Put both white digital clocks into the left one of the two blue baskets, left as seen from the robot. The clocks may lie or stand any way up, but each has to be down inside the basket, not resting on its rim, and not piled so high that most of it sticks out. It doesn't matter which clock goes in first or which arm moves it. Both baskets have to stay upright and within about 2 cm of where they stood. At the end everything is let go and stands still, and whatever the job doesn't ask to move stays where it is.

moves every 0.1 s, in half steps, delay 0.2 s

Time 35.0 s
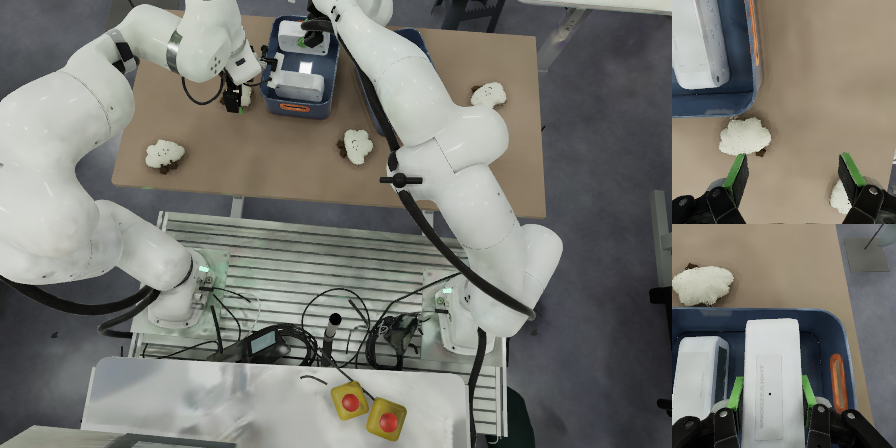C574 R478746453443582506512501599047e552677335 L443739402500600500489500401082e391638299

R502558500
R498540502
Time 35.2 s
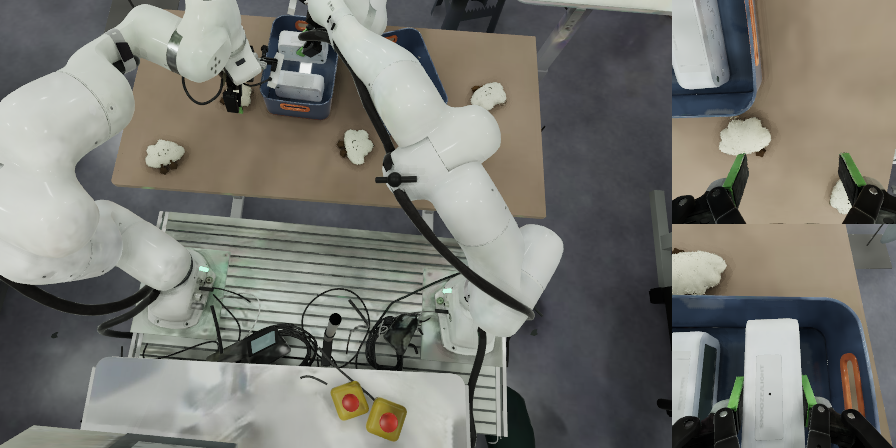C574 R477755454443582506512501599047e550680337 L443739402500600500489500401082e391638299

R498528502
R498510500502500502523
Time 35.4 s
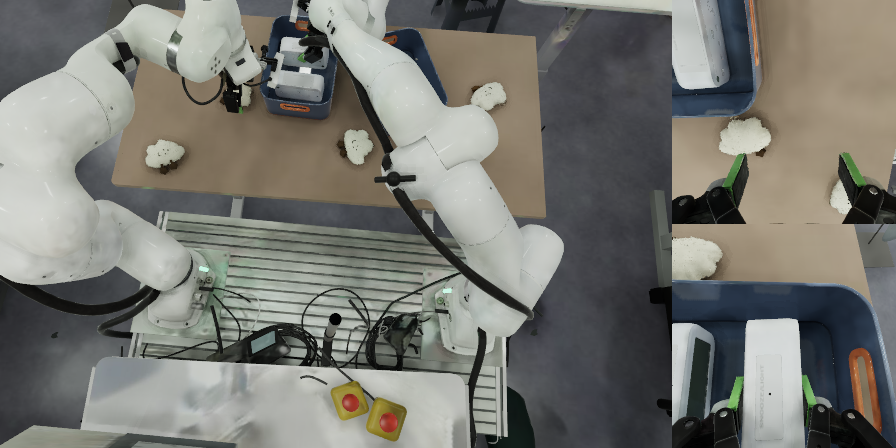C574 R478761454442582506512501599047e550681337 L443739402500600500489500401082e391638299

R500504500502500502523
R500502498500500502523
